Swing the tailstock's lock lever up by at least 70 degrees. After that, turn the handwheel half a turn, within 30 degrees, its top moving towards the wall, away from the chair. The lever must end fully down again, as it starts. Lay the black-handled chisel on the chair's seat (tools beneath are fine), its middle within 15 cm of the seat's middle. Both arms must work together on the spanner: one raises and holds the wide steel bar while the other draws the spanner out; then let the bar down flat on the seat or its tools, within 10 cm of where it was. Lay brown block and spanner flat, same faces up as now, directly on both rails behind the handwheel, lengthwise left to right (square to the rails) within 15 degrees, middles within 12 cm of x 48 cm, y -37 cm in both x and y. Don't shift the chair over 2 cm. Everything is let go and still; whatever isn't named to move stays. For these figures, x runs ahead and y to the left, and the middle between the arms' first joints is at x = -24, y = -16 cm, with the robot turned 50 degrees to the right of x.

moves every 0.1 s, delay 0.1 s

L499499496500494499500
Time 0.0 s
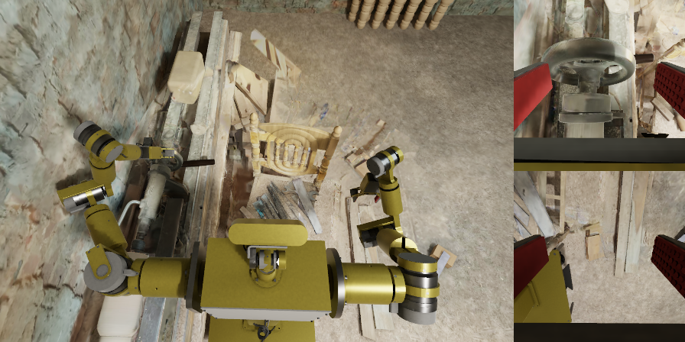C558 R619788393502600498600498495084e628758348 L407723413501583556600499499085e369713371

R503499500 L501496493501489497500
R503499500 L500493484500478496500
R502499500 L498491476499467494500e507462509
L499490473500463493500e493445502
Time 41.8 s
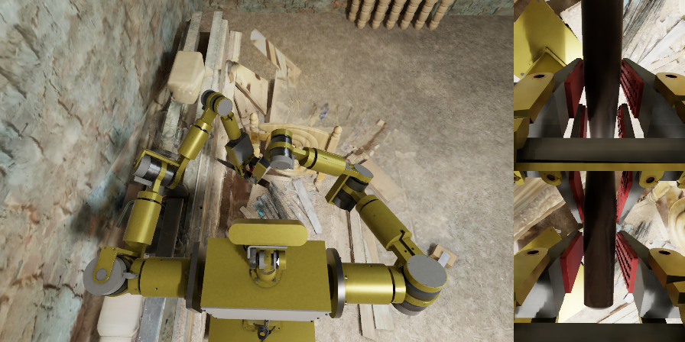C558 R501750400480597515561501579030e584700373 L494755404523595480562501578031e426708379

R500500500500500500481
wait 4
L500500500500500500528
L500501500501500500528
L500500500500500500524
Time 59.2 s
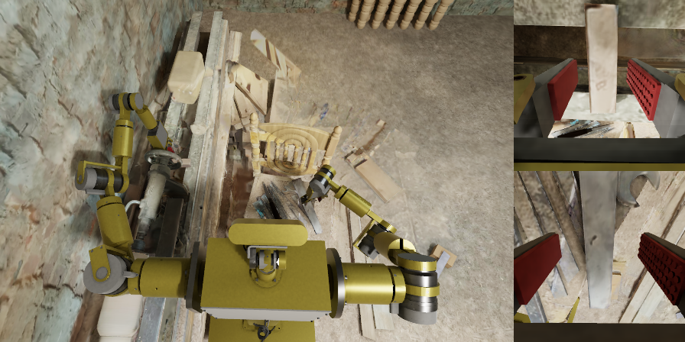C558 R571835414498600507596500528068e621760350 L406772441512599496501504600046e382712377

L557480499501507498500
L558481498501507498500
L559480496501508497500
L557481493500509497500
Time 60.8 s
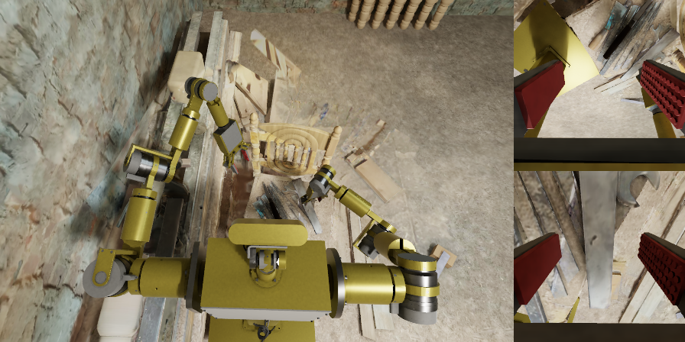C558 R571835414498600507596500528068e621760350 L487743408526594478561501579068e423701380

L506497495
L502499499
hold
hold
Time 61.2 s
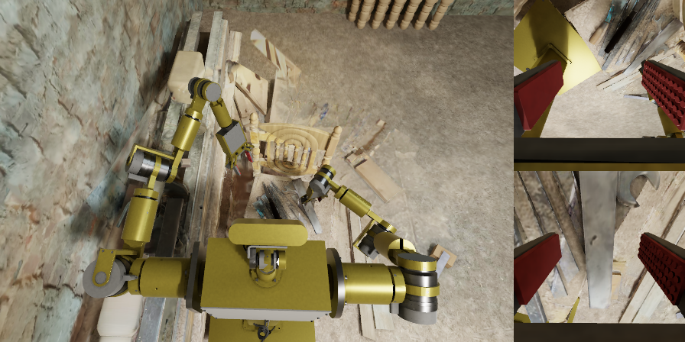C558 R571835414498600507596500528068e621760350 L488742407526594478562501578070e425700379

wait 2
R500507501
R499513501
R499522500
R499529501
R499529500
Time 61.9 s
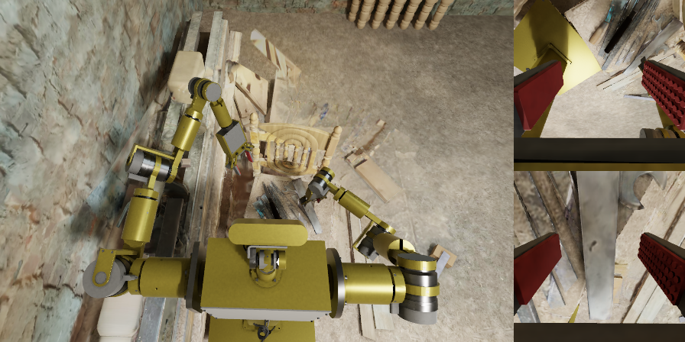C558 R570842415497600508596501527068e620761349 L488742407526594478562501578070e425700379

R498525500
R499521501
R500518501
R500515500
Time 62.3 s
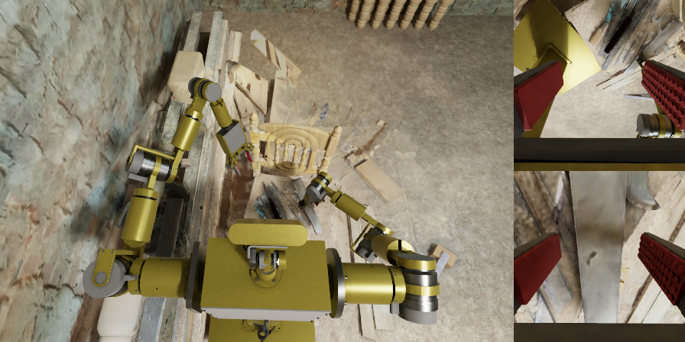C558 R570853416497600508596501527068e618763348 L488742407526594478562501578070e425700379

R500512500
R500506500500500500462
R500502500500501500462
R499500500500500500471
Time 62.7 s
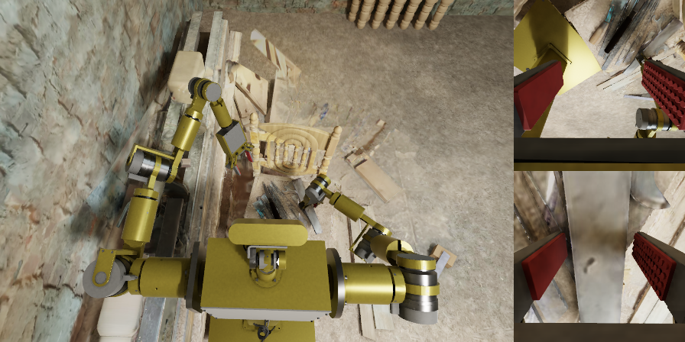C558 R570856416497600508596500527048e617763347 L488742407526594478562501578070e425700379

R500500500500500500482
R500500500500500500482
R500500500500500500482
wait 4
R500492500
R500485500
R502483492
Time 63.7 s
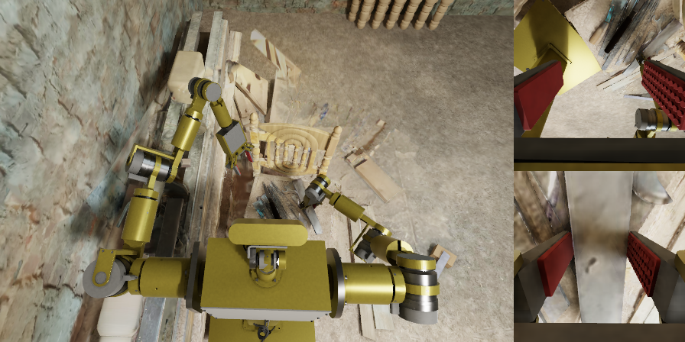C558 R570854414498600506596500527048e619764346 L488742407526594478562501578070e425700379

R505481486
R507485473
R508487465500499500490
R498474471501495500490
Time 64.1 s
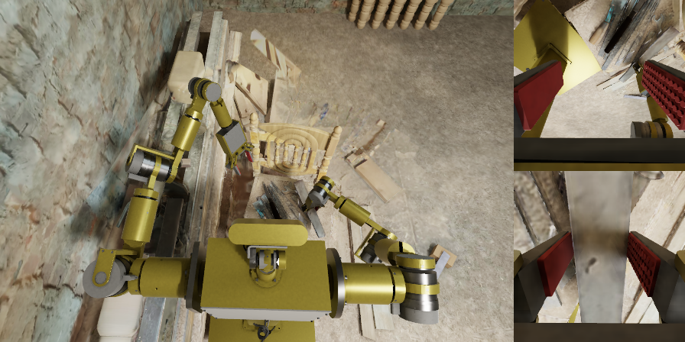C558 R571848406497600507596501527048e623765343 L488742407526594478562501578070e425700379

R488461482502491501490
R478448490502489502490
R475443494502489501490e481495512
R471442497503488502490e474494514
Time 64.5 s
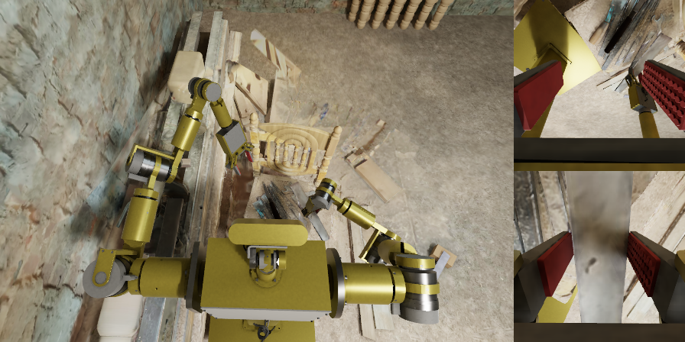C558 R567830397497600508592500540048e624765344 L488742407526594478562501578070e425700379

R466443496503489503490
R464446497503489502490
R461448498504489502490
R457450499503490503490
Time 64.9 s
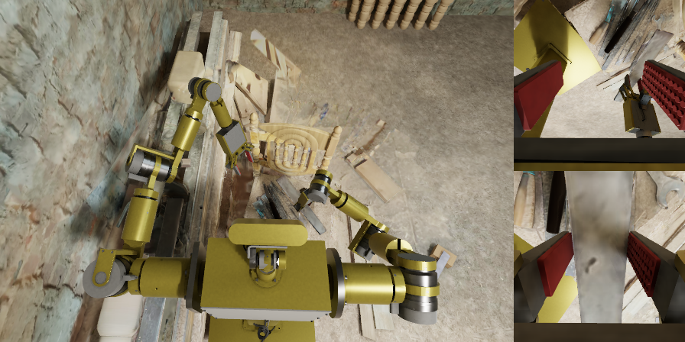C558 R551805396492599511583500556048e611758353 L488742407526594478562501578070e425700379

R455452500503490503490
R452455500503491503490
R450457500503491503490
R449457500503491502490
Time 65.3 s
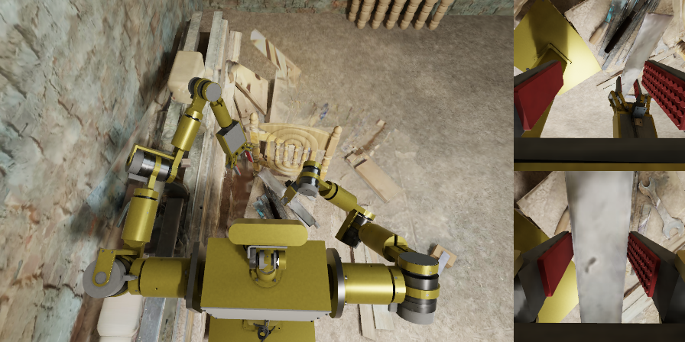C558 R534788396487598513576501565048e598749360 L488742407526594478562501578070e425700379

R448457501503491502490
R449457501502492503490e473453517
R451458500502492503490e478449516
R463462502503494501490
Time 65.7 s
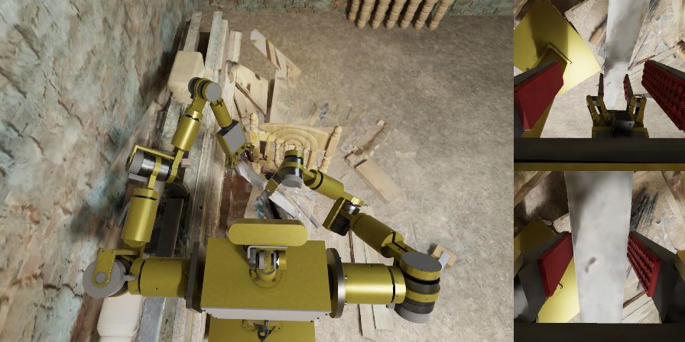C558 R510769397482597514566502575048e584730367 L488742407526594478562501578070e425700379

R470465503502497501490
R480476502e495461509
R490484502e501470507
R497491502
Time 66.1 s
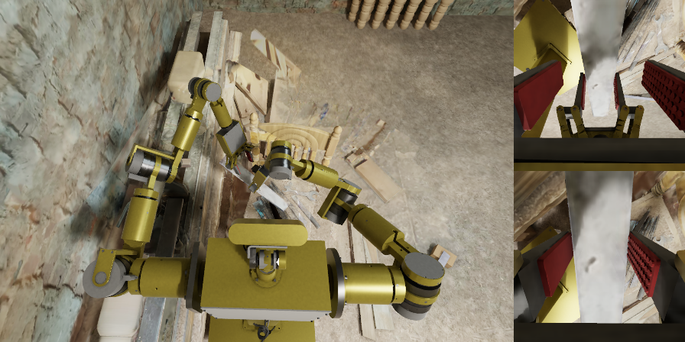C558 R501758398480597515564501577048e580717370 L488742407526594478562501578070e425700379

R499497502
hold
hold
hold
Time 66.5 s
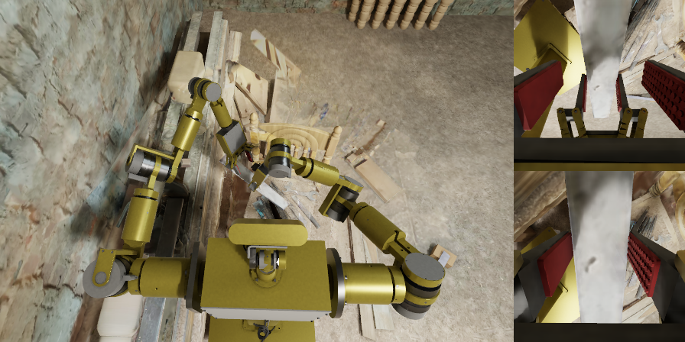C558 R501758398480597515564501577048e580714371 L488742407526594478562501578070e425701379

hold
L503508497
L507515494
L510523492499501501500
L511527491
L509525492
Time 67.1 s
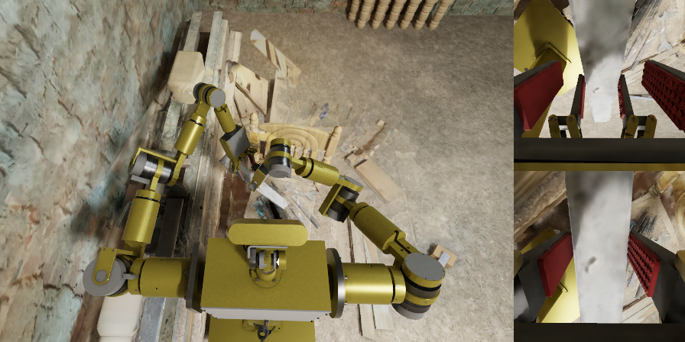C558 R501758398480597515564501577048e580714371 L493750404526594478563501577070e426706379

L506522494
L505517496
L504514496
L502508498500501500460
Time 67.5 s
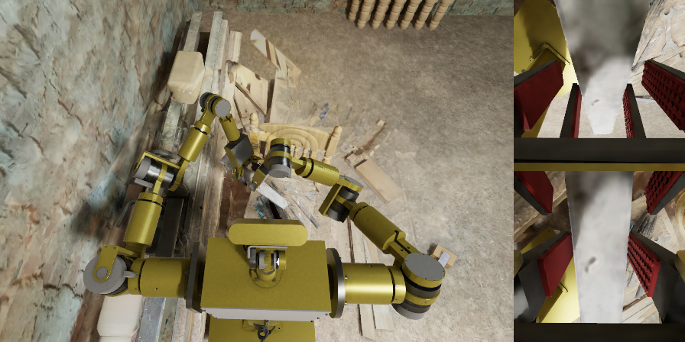C558 R501758398480597515564501577048e580714371 L495757402526594477563501577070e426712378

L500503499500501500460
L500500500500500500469
L500500500500500500481
L500500500500500500481
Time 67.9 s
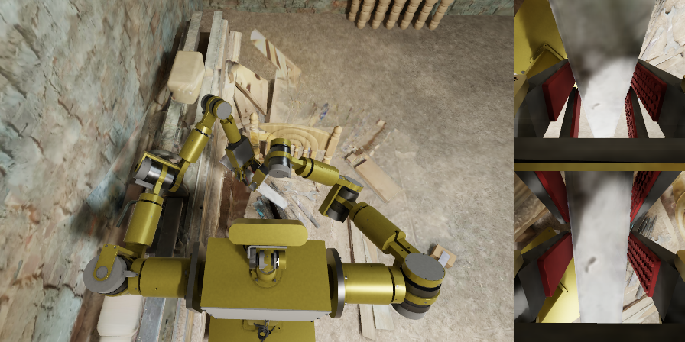C558 R501758398480597515564501577048e580714371 L495758401526594477564501577050e426713378

L500500500500499500481
hold
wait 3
R500500500500500500518
R500500500500500500518
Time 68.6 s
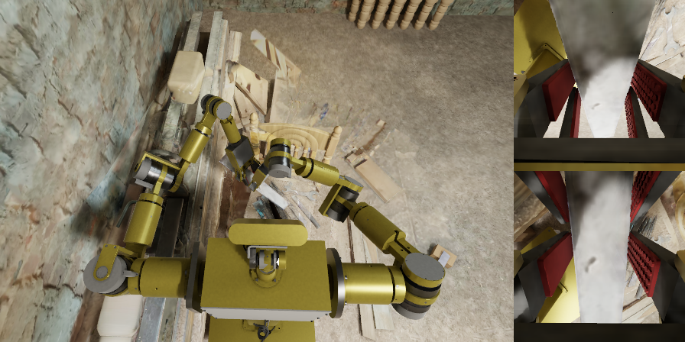C558 R501758398480597515564501577049e580714371 L495758401526594477564501577050e426713378

R500500500500500500516
R501500499500500499506
R500500499
hold
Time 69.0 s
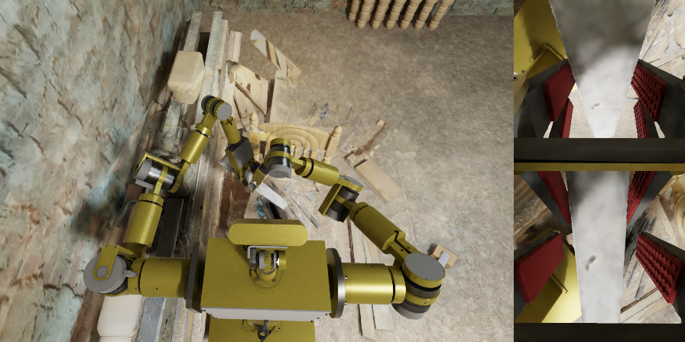C558 R501757398480597516564501577064e580713371 L494759401525594477563502578050e426714378

hold
R502491499
R504482497
R519478500499504500500
R534477502498508499500e525481510
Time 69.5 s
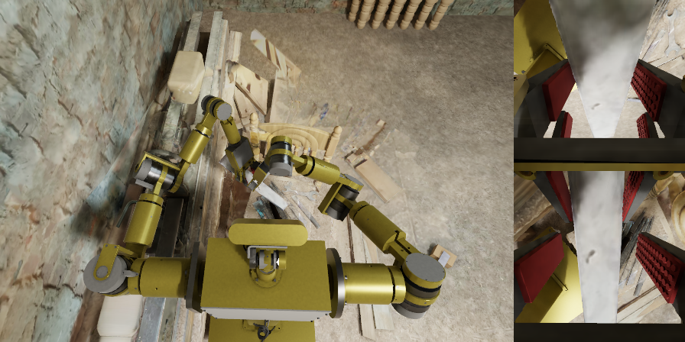C558 R504751397481597515565501576064e583711372 L494759401525594477563502578050e426714378

R550488509498513498500e537487512
R562499516498516497500
R563507515497519497500
R560509514497521498500
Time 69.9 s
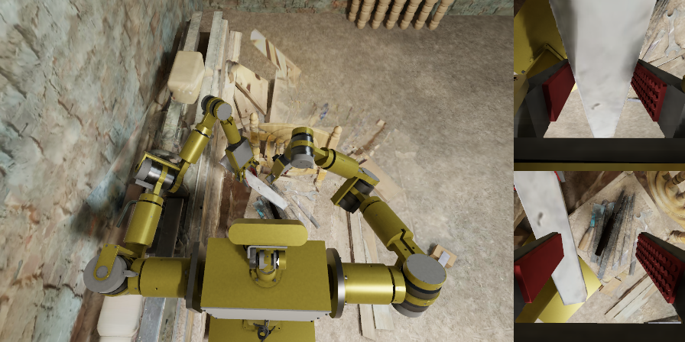C558 R528749402488598516582501558064e596710375 L494759401525594477563502578050e426714378

R553519511496526501500
R547528509495531503500
R539540507495536505500
R533547506496540506500
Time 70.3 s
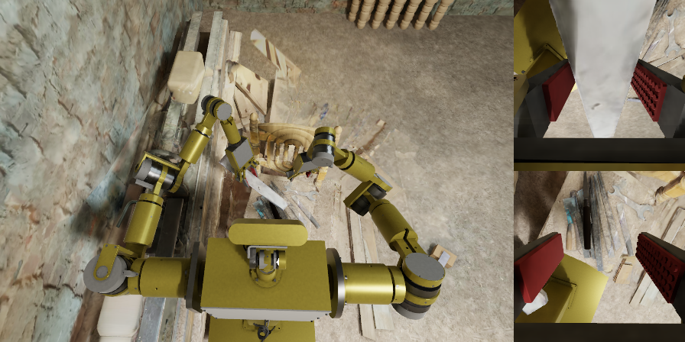C558 R546758405490598514597506522064e608720373 L494759401525594477563502578050e426714378

R531551504495541507500
R530552504495542508500
R529551504496543508500
R527549504496543508500
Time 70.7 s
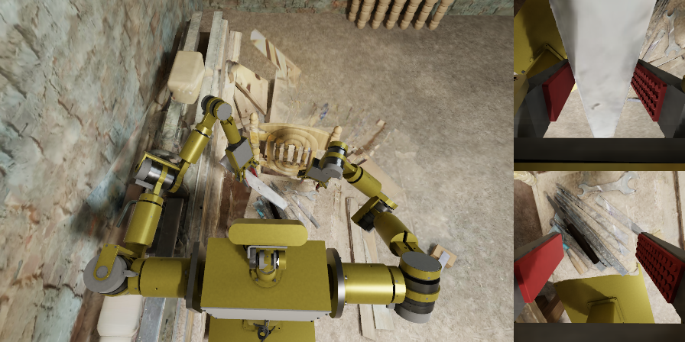C558 R561781408488598516585518451064e619742363 L494759401525594477563502578050e426714378

R523545505496542509493
R520541506496542510493
R516537506497542511487e495541463
R515535506498542512493e489539461
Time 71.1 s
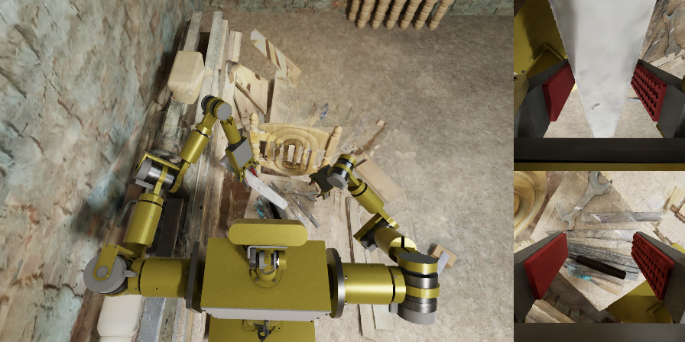C558 R569796410486597520542524412056e622757352 L494759401525594477563502578050e426714378

R511533506498542512486
R511532507498542512491
R509530508499541512483
R509529508499542512491
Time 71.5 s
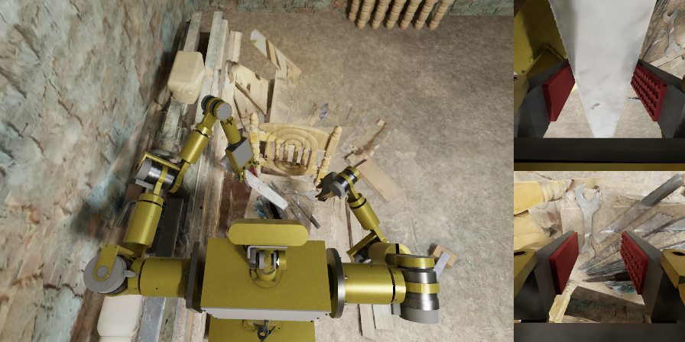C558 R575811415484594531468524409037e615772335 L494759401525594477563502578050e426714378

R508528508499542512483e469519465
R507528508499541513491e469515468
R506529508500541513484
R508529508500540512491
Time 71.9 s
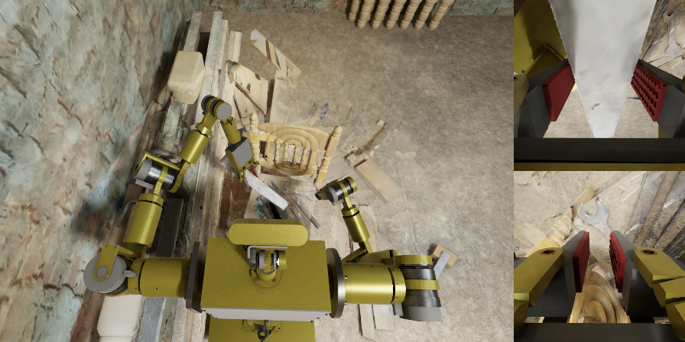C558 R578820419488591539420515441017e605778324 L494759401525594477563502578050e426714378

R505530509499535510490
R504530512499531509500e493501496
R499530516499519506494e510499506
R500532520499508502500
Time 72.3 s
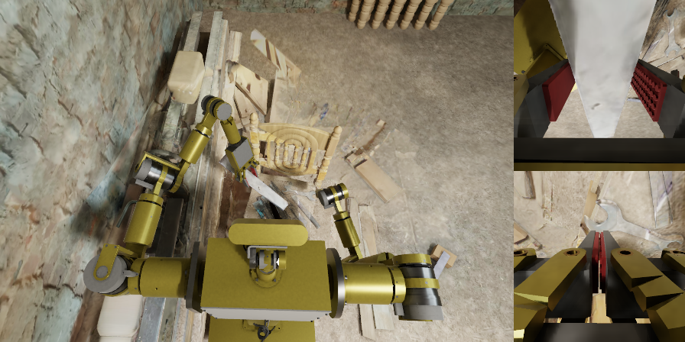C558 R580833424495590543401500488000e597779318 L494759401525594477563502578050e426714378

R499523516500503501500
R499515510e516498510
R498506505e515499508
R501501501
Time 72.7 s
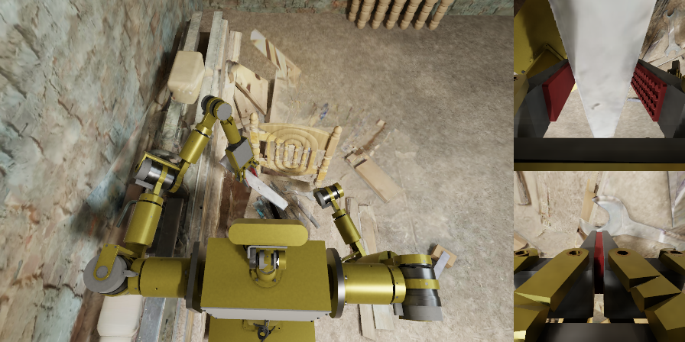C558 R580843430496591542400499493000e601779321 L494759401525594477563502577050e426714378

hold
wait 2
R499508503
R498515506500499500500
R498520507500498500500
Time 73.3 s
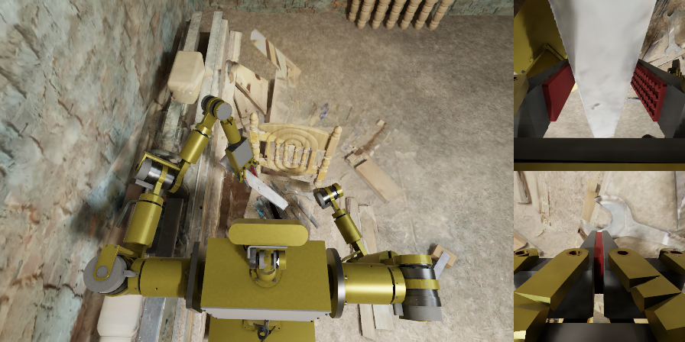C558 R579845431496590543400499492000e604778322 L494759401525594477563502577050e426714378

R498523509500498500500e514496511
R499521507e515496511
R502516505
R500513503
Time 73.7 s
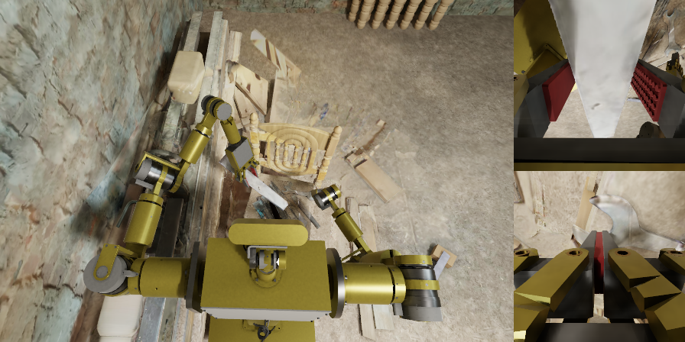C558 R579854434495590543400499490000e607778325 L494759401525594477563502577050e426714378

R500512502
R499506498e507499502
R498501494e508501499
R498500491
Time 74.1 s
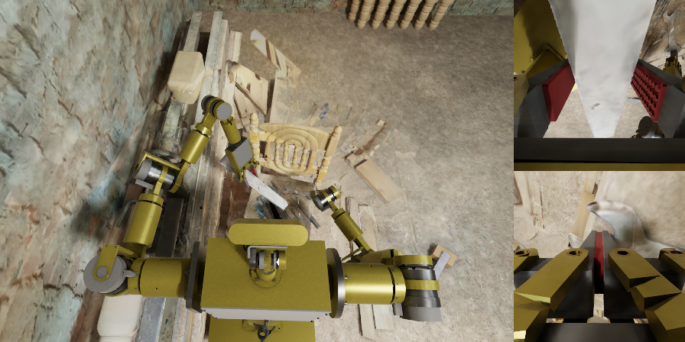C558 R578856434495590543400499490000e608777325 L494759401525594477563502577050e426714378

R496501490
R497501491
R498501492
R498494495499499500514
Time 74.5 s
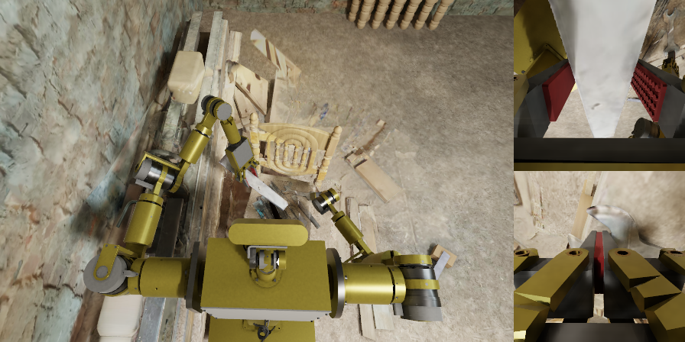C558 R578856432495590543400499490000e609778323 L494759401525594477563502577050e426714378

R499486499499499500505e507498505
R499483498500491500524e518498504
R499484494501482500519
R500488489501476500540
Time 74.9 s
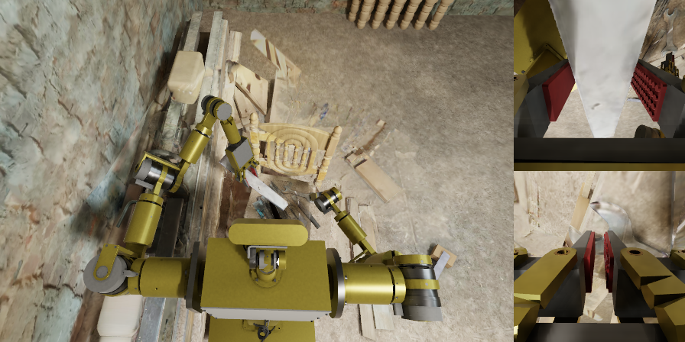C558 R576850429489590541403499476021e616778323 L494759401525594477563502577050e426714378

R500490487500471500540
R502492489500476499540
R503493492500482499534
R501497495500490500521
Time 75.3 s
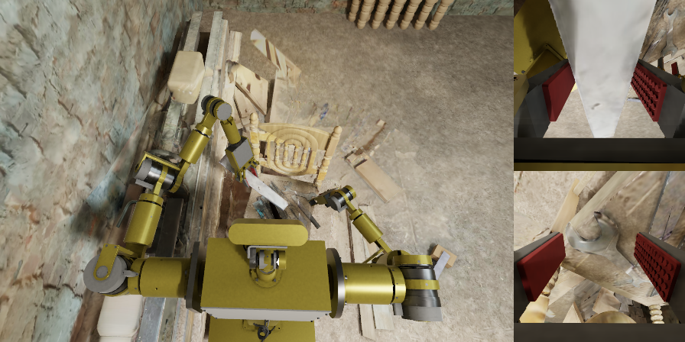C558 R576848423476591535416499446067e627775324 L494759401525594477563502577050e426714378

R502499500500498500510e500500499
Re495502498
hold
hold
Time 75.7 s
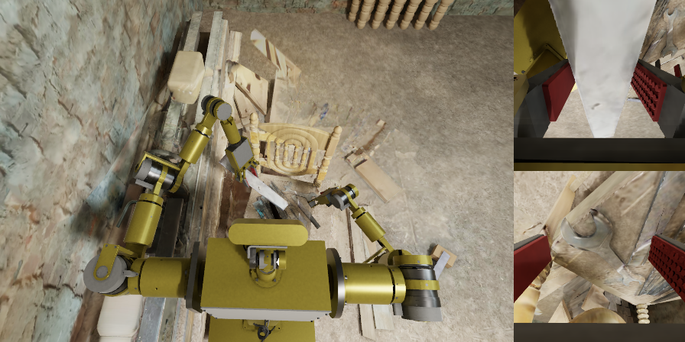C558 R576846423474590534419499441081e629774325 L494759401525594477563502577050e426714378

hold
R500506504
R500513509
R500517511500499500500
R499518512
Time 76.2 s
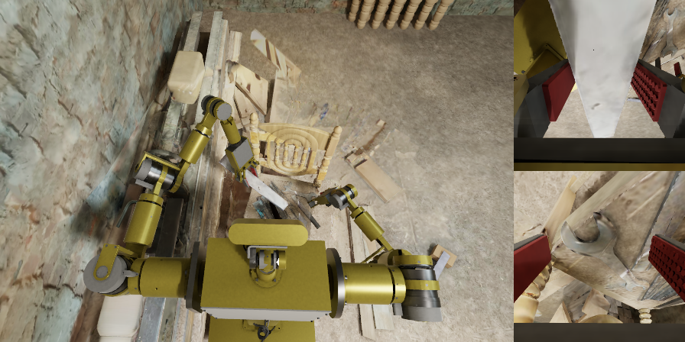C558 R577852426474591534420499440081e628774326 L494759401525594477563502577050e426714378

R499515511
R499512509
R498510508
R498509507
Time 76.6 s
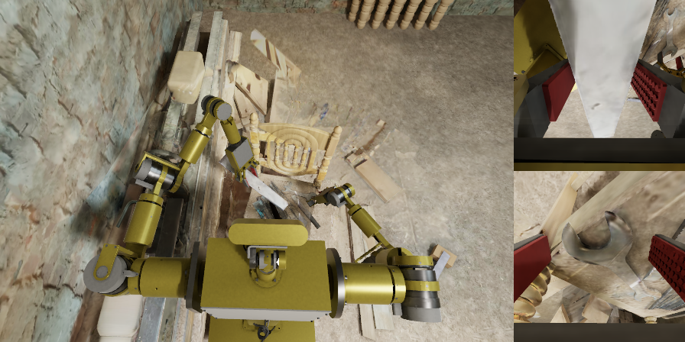C558 R576857429474591534420499440081e626773329 L494759401525594477563502577050e426714378

R499505504
hold
R500500500500500500468
R500500500500500500468
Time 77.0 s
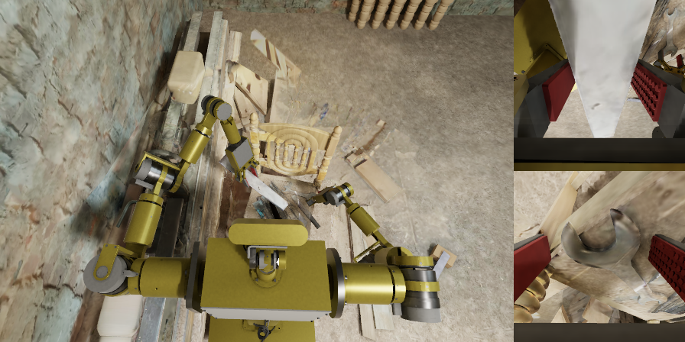C558 R576859431474591534420499440074e625773331 L494759401525594477563502577050e426714378

R500500500500500500476
R500500500500500500484
R500500500500500500484
R500500502500500500484
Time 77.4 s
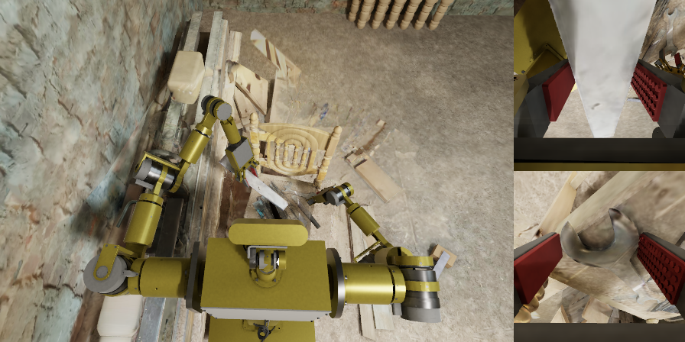C558 R576858431474591533420499440066e625773331 L494759401525594477563502577050e426714378

hold
hold
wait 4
R499494498
R499488496
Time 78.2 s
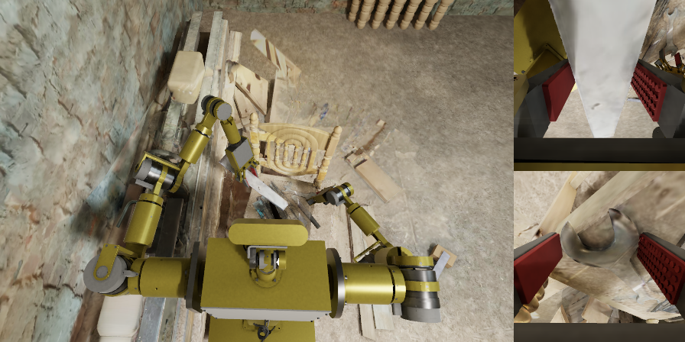C558 R576858430474591533420499440066e625773330 L494759401525594477563502577050e426714378

R496487488500503500490
R492487481500506500490
R488489472500509501490
R485491466499512501490
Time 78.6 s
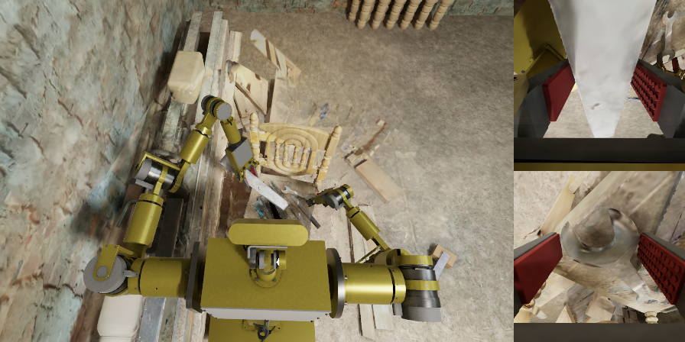C558 R574852425476591535416499446066e623776325 L494759401525594477563502577050e426714378

R479494464498516501490e467518463
R474493466498518502490e458516463
R465493466498522503490
R461494468498525502490
